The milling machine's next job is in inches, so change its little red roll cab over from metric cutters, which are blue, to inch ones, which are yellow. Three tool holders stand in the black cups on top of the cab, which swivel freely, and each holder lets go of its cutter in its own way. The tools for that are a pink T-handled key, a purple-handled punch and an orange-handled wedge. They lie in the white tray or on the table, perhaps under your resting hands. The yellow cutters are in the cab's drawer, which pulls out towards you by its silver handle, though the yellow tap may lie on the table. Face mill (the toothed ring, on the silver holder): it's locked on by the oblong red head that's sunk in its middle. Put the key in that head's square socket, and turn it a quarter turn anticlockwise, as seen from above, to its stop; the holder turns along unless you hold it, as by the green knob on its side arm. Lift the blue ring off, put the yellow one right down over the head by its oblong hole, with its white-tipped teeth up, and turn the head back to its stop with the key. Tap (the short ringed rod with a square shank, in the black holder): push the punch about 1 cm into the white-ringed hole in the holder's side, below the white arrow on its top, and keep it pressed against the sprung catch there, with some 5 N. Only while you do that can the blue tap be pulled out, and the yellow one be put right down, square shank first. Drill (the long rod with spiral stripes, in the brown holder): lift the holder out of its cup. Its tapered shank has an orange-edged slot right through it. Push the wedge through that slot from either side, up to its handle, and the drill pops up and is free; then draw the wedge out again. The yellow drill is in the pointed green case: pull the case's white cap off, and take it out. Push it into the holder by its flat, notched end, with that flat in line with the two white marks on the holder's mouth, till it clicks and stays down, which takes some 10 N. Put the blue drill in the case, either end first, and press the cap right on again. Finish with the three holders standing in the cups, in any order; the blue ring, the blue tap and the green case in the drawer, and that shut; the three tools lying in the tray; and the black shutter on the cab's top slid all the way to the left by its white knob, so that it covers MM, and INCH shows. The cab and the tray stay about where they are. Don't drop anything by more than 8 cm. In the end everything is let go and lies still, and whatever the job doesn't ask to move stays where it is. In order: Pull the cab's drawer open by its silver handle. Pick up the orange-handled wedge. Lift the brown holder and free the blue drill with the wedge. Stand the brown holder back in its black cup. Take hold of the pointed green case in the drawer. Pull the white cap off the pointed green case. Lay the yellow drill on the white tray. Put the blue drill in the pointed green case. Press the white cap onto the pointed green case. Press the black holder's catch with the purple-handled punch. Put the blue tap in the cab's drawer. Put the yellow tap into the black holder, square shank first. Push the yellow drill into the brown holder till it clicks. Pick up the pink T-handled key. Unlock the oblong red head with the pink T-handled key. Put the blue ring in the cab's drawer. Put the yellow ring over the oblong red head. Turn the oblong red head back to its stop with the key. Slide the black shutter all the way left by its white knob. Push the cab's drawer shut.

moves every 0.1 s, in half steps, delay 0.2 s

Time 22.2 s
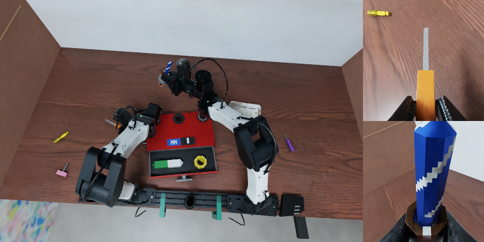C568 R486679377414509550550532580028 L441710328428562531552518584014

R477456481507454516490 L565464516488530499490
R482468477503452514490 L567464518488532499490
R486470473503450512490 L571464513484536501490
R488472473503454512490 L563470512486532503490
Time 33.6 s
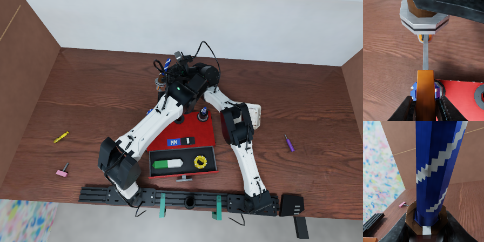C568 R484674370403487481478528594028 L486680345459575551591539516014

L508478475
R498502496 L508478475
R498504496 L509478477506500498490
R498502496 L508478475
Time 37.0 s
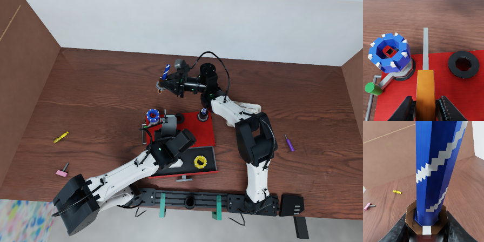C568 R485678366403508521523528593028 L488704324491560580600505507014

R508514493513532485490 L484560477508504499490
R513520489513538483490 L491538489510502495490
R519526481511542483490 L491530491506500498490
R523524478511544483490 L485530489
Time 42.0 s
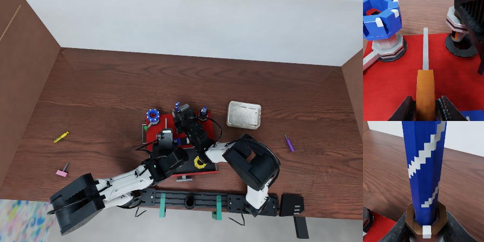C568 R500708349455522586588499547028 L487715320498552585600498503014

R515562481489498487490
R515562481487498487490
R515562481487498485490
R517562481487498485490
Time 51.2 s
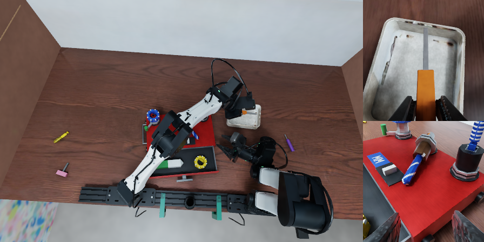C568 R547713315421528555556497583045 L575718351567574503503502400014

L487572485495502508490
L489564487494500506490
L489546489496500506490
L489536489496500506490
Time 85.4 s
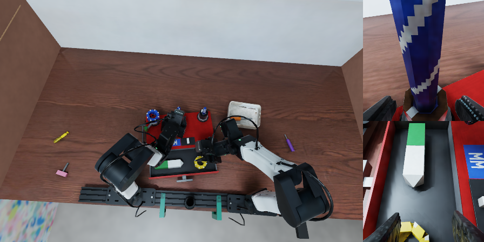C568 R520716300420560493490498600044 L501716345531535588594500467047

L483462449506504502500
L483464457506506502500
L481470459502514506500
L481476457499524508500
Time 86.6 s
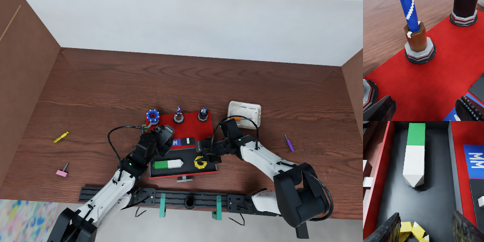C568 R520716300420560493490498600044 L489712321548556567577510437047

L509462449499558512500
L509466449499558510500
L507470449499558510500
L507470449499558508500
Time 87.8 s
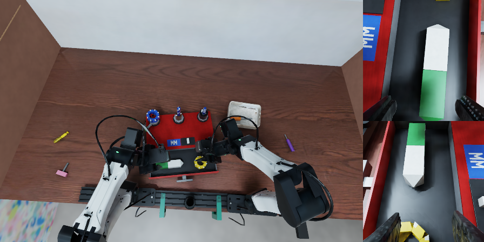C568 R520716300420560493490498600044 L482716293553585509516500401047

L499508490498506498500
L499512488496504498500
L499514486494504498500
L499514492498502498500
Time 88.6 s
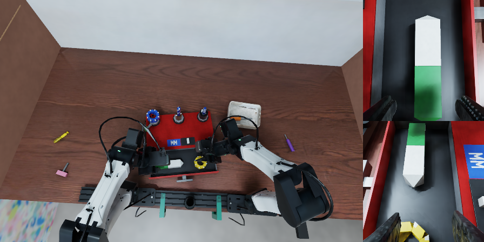C568 R520716300420560493490498600044 L482719292552585506511501401047

L502500496
hold
hold
hold
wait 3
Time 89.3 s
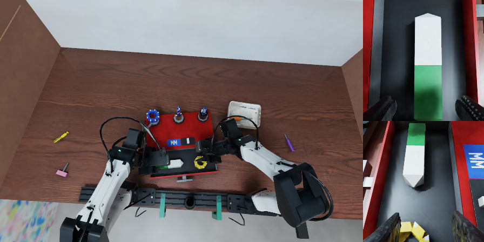C568 R520716300420560493490498600044 L482720292551586506511500401047

hold
hold
hold
hold
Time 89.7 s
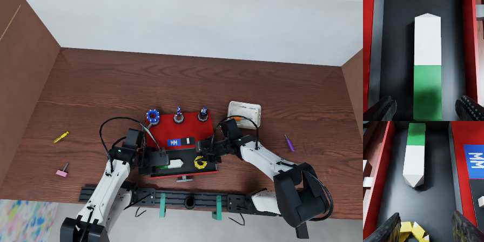C568 R520716300420560493490498600044 L482720292552585506511500401047

hold
hold
R476482500 L500510496
R454462499502500504500 L501520492498500500500
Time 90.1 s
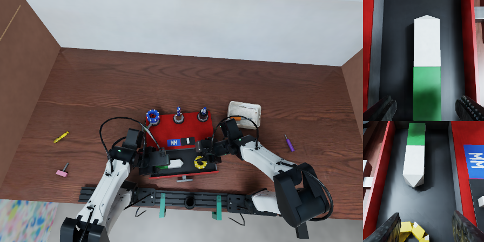C568 R520716300420560493490498600044 L482720292553585505511500401047

R462464502 L502516494
R470468506500508500500 L502524496498500500500
R474476504498508498500 L502534498498500500500
R480480505500506498500 L502542496
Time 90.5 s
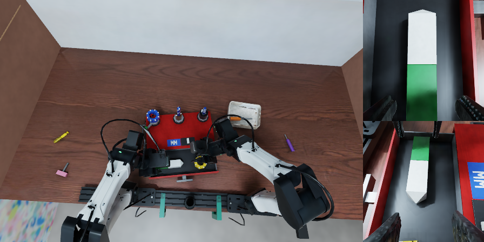C568 R514713298420560491487498599044 L482723291553585505511499401047

R491484511500508500500 L502542494
R497486512502506500500 L504536496
R499488508502506502500 L504530500
R497488508 L502522502498500500500
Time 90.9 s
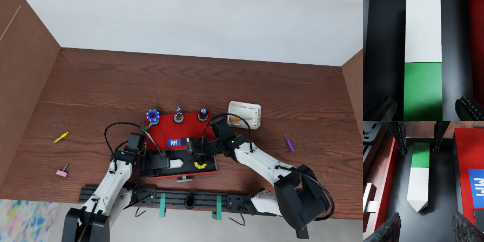C568 R512712298421561491488500599044 L482730291553585506511500401047

R498488506 L504514502500500500500
R500492504 L504506502
R500496502
hold
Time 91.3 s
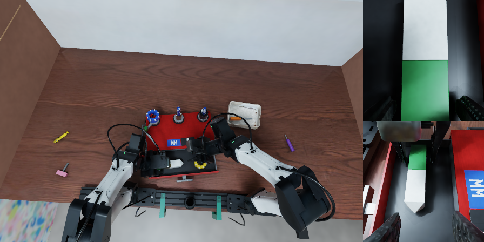C568 R511711299420560492490499599044 L482733292553585506511500401047

hold
hold
hold
L502500500498500502460
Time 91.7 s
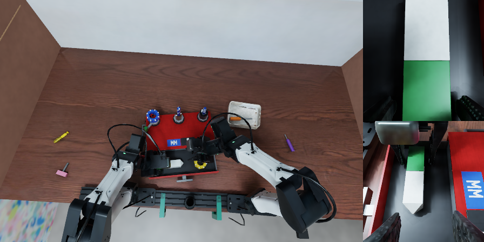C568 R511710299420560493490498600044 L482733292553585506511500401047

L500500500498500502460
L498500502500500502471
L498500502500500502471
L498500502500500502471
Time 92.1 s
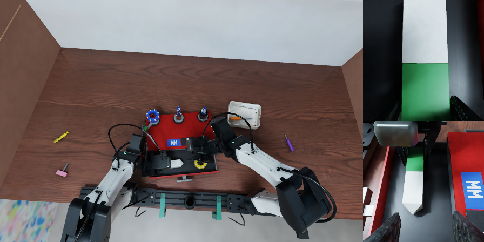C568 R511710300420560493490498600044 L483733291553585505511500401030

L501492508504500500490
L501486514506500500490
L501468522510500499490
L504450528514500499490
L506434530514500497490
L508430528514500497490
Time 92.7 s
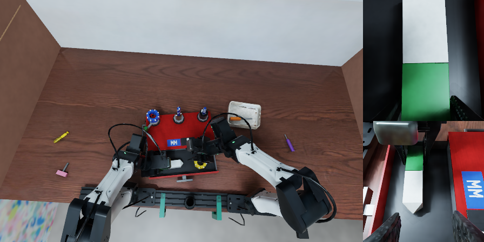C568 R511711299420560493490499600044 L482731291552585504511498401030

L507438520510500497490
L505452518510500497490
L511460519508500495490
L515464519504500494490
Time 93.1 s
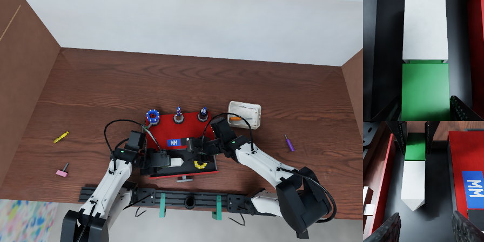C568 R511711299420560493490499600044 L482724292552585506511500401030

L519464519502500494490
L519466517502500494490
L519474517501498492490
L519480521503496492490
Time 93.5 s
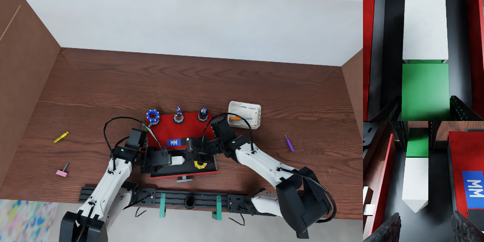C568 R511711299420560493490499600044 L484721293553585505511500401030

L522482523503496492490
L519480521505498492490
L513480515505498492490
L511480515505500492490
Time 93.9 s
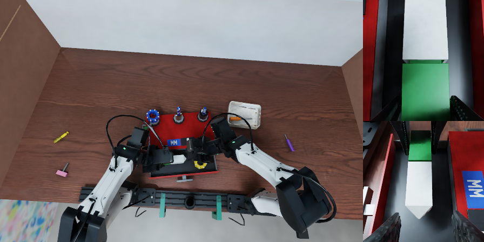C568 R511711299420560493490499600044 L485722294553585504512497401030

L511478515507500491490
L511478515507500491490
L511478515508500493490
L509480513506500494490
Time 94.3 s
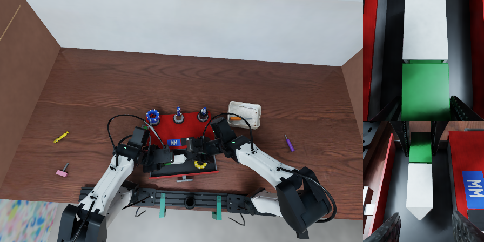C568 R511711299420560493490499600044 L486722294553585504513497401030

L507482512506500496490
L504490506
L502494504
hold
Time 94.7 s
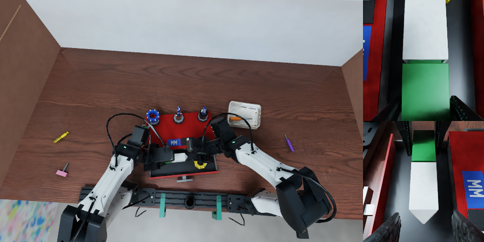C568 R511711299420560493490499600044 L487720296555583506513499401030

hold
hold
hold
hold
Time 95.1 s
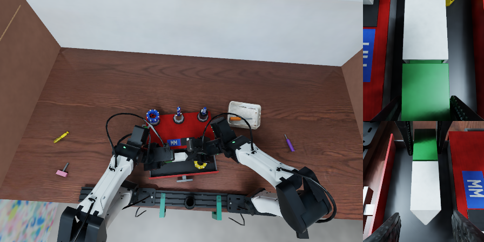C568 R511711299420560493490499600044 L487719296555583507513500401030

R499520482490496501500
R500540464480494503500
R490546463480494507500
R478544469481494513500
R467528486487496513500
R461522491487496509500 L506498498
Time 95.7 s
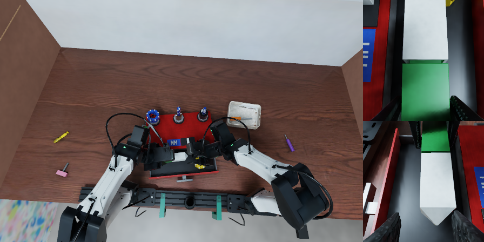C568 R511716297418557492489498599044 L486720296554584508514500401030

R461514491490498505500 L512494493497504490490
R466510496494502502500 L510496495499504492490
R478506503494506500500
R488510503492506499500 L494504500
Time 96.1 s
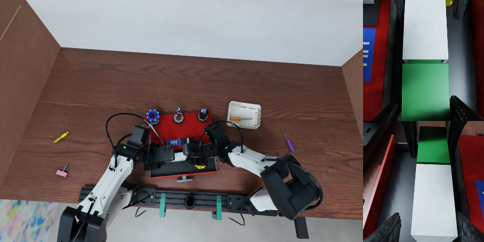C568 R504717298415552491487494599044 L488719296557582506513499401030

R496514502492506497500 L492506501
R500516500492506495500 L492506501
R502518498490504495500 L492506501
R500516498492504495500 L494506500
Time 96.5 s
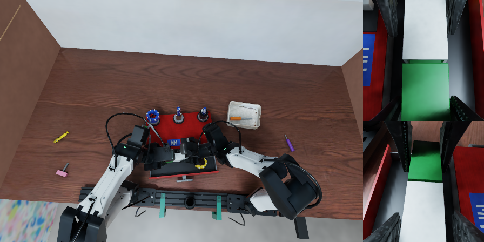C568 R503716298414551493488494599044 L488719296557582506512499401030

R500514498492504495500 L494506500
R500514498492502495500 L496506498
R500512500494502496460 L496504498
R500508500496502498460 L498504498
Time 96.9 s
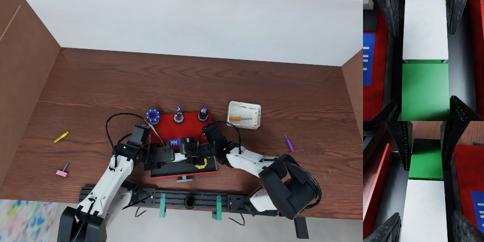C568 R503717298415552493489496599044 L487719296556582507512500401030

R500504500498502498472
R500502502498500498472
R500502502500500498472
R499494508504500502490
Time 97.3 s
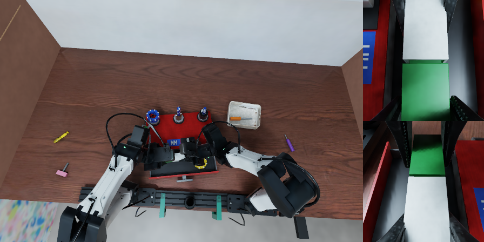C568 R503718298415552492490498599030 L487719296556583507512500401030

R497484512508500503490
R501476520512500501490
R506466528516500501490
R517468521516500499490
R529472514514498495490
R543476513512500495490 L496504498
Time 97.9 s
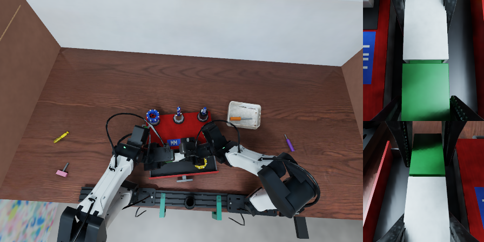C568 R503717298416554491489499599030 L488719296557582507512500401030

R543476511512496499490
R529472514514496505490
R523472517517494509490
R519474515515494509490
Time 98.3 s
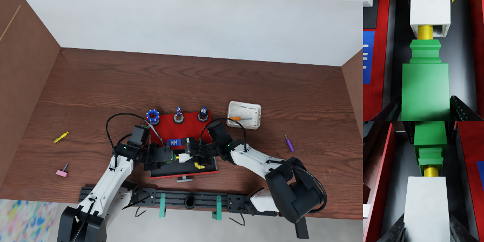C568 R511719298421560491491503600030 L487719296556583507512500401030

R519474515513494509490
R513472511513494509490
R511472513513496509490
R509472513513496509490
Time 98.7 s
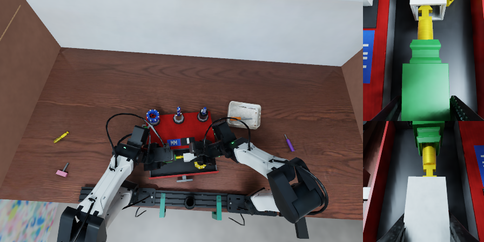C568 R516720298422562491491503600030 L487719296556583507512500401030

R507472514513496511490
R507472512511496509490
R507472508509494509490
R501470508509494511490
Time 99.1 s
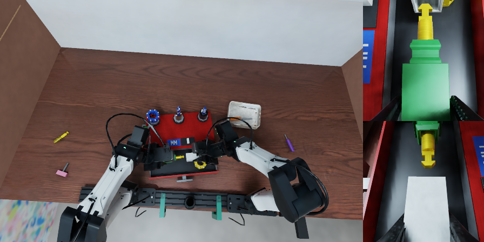C568 R518721299423563492491503600030 L487719296556583507512500401030

R495468512513496513490
R493466512511496513490
R493468512511496511490
R493468512511496511490
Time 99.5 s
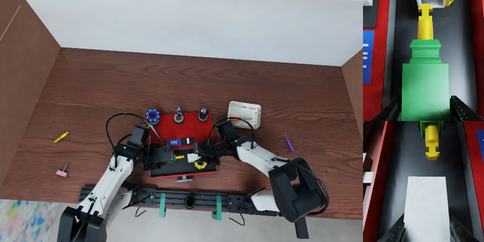C568 R520721298423564491491504600030 L487719296556583507512500401030

R491468513511496511490
R493470511509498511490
R494478506507498508490
R496488504
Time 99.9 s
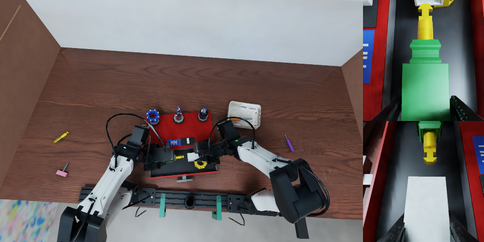C568 R519719299421561492490500599030 L487719296556583507512500401030

R498496502
hold
hold
hold
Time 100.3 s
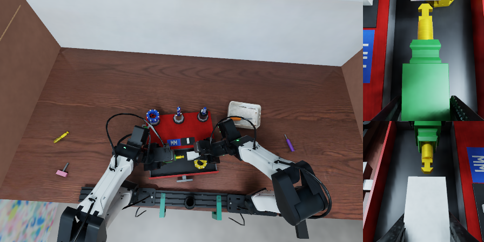C568 R518717299420560492489498599030 L487719296556583507512500401030

R510496525498504500490
R517490551496506500490
R527484570496504502490
R533488570
R535488568500498504490
R535504568502496506490
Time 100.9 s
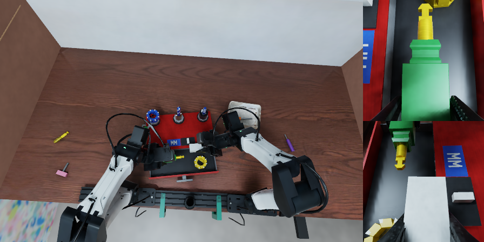C568 R523713310420559495494501600030 L487719296556583507512500401030

R536522566501494508490
R525528540498494506490
R511542515500492504490
R502552498500492504490
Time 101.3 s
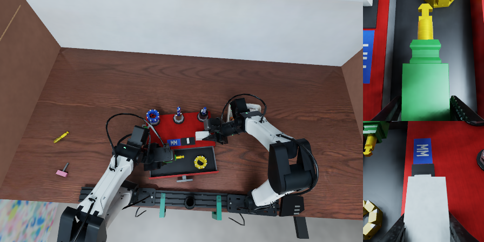C568 R529714322418557495495501600030 L487719296556583507512500401030

R500554494498494502490
R501550490498496500490
R501536484496498500490
R501530482494498500490
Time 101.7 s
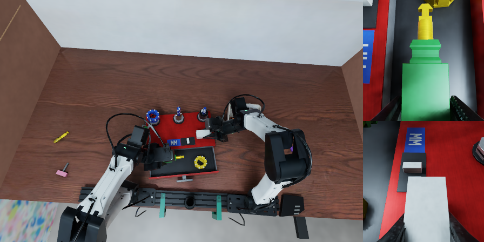C568 R529718324417556495491496600030 L487719296556583507512500401030

R501528480492500501490
R501526482490500499490
R503526478488500499490
R503526480488500499490
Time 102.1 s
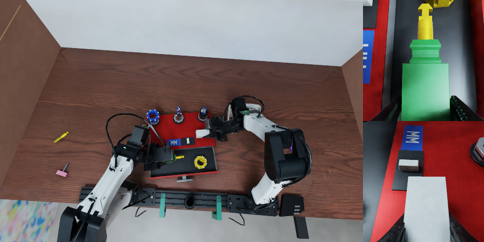C568 R529718324417556496491493599030 L487719296556583507512500401030

R503526480488500499490
R503526480488500499490
R501522482490500499514
R501514488494500498512
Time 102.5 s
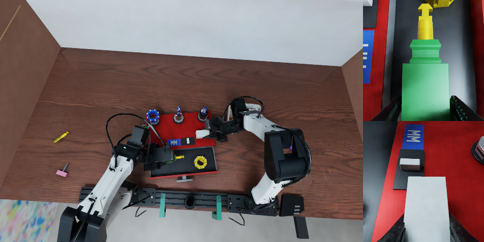C568 R529720323417556495491495599030 L487719296556583507512500401030

R500506494496500500510
R500504498
hold
hold
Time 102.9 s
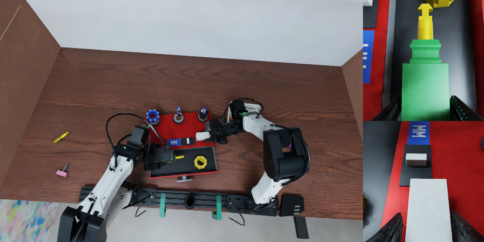C568 R529721322417556494491498600041 L487719296556583507512500401030

R500492504504500500500
R499482510506500500500
R497464512508500499500
R493446516510500501500
R484428501510500501500
R475416488510498503500
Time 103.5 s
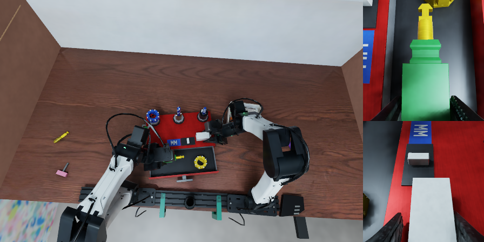C568 R529721321417556492491500600041 L487719296556583507512500401030

R465428462506498504500
R458448443
R462466434496500502500
R460478434494502502500
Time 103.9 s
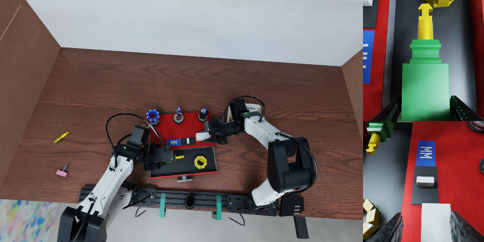C568 R525712316417555493489495599041 L487719296556583507512500401030

R458486437494504502500
R460492436492506501500
R467500450488508501490
R474510466488508501490
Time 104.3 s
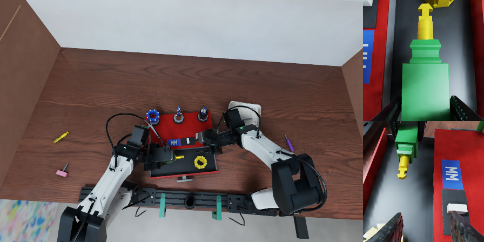C568 R518710305415552491487495599041 L487719296556583507512500401030

R480516475490508499495
R483514481492508499500
R485508485494508498500
R489506489496506498500
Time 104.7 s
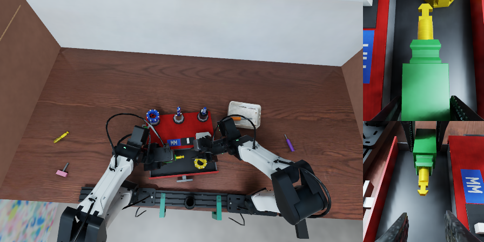C568 R514713299414550490488498599031 L487719296556583507512500401030

R492502495498506496500
R492502505502506498500
R491504511506506500500
R491510513508504501500
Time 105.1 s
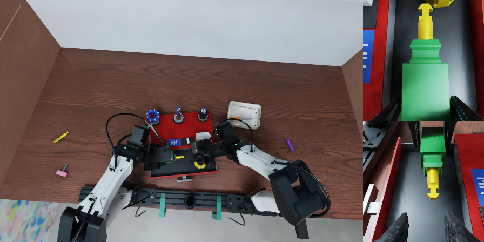C568 R513715297413549490489500599031 L487719296556583507512500401030

R494512506504504498500
R496512502
R498506502
R496504504
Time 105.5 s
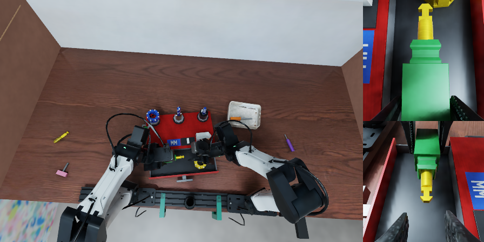C568 R512715298412548492490497599031 L487719296556583507512500401030

R498504504
R498504504
R498504504
R498502504
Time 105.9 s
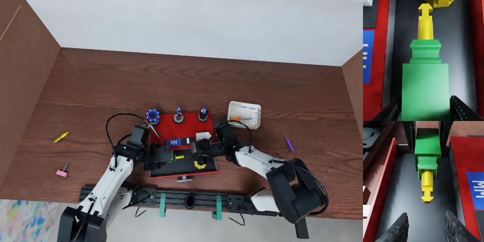C568 R512716299413548493490497599031 L487719296556583507512500401030

hold
hold
hold
hold
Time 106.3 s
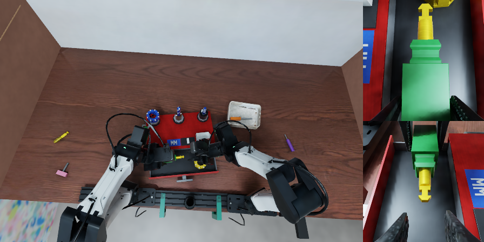C568 R512716299413550494491497600031 L487719296556583507512500401030

R492502495
R481506489500496502500
R471510488
R465514488494500498500
R464510494494502498500
